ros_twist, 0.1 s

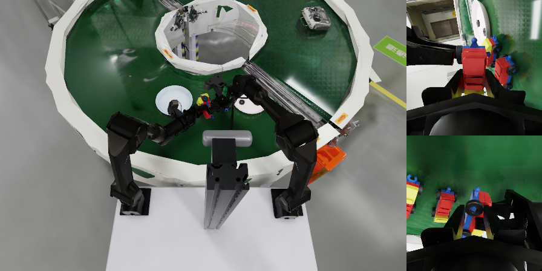R 360 -6 125, 13 41 -90, -71 67 21, 27. L 379 29 103, 69 -69 -21, -1 29 -96, 31. Camera -191 30 936, 47 0 -88, 3 -100 1

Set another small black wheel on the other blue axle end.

right_twist: {linear: {x: 0.001, y: 0.004, z: -0.002}, angular: {x: 0.00, y: 0.00, z: 0.00}}
right_gripper: {position: 0.015}
left_twist: {linear: {x: 0.000, y: 0.000, z: 0.000}, angular: {x: 0.00, y: 0.00, z: 0.00}}
left_gripper: {position: 0.015}
